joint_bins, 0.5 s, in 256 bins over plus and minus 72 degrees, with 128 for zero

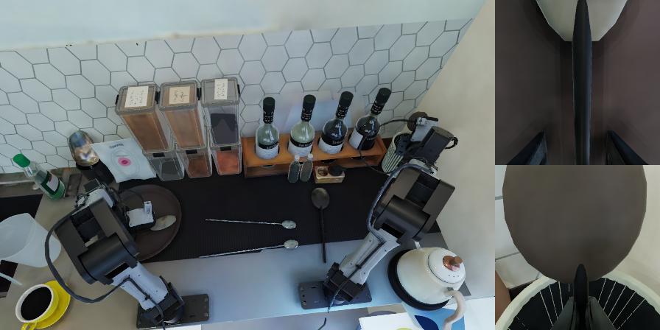R joints -45 108 68 14 -16 -12, 419 -576 160, 81 -41 -42, -42 -91 7, 7. L joints 32 100 56 -47 0 103, 241 382 17, 0 1 -100, -94 -33 -1, 38. Camera -126 10 888, 56 -3 -82, -10 -99 -3

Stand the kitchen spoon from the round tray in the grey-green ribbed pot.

128 128 128 128 128 128 94 128 128 128 128 128 128 0
